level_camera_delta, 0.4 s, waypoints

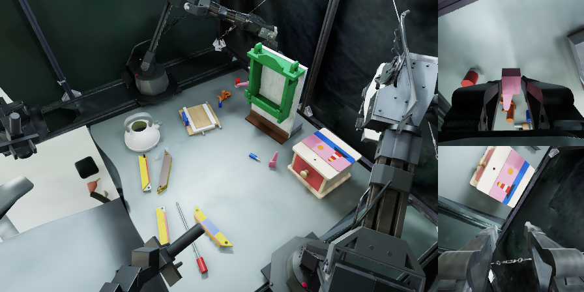R 305 436 444, 17 89 42, 32 -46 83, 30. L 126 724 964, -23 97 2, 24 7 -97, 21. Camera 794, -1 76 65, 100 1 0

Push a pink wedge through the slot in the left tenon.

R500500500500500500501 L484451539527553497479
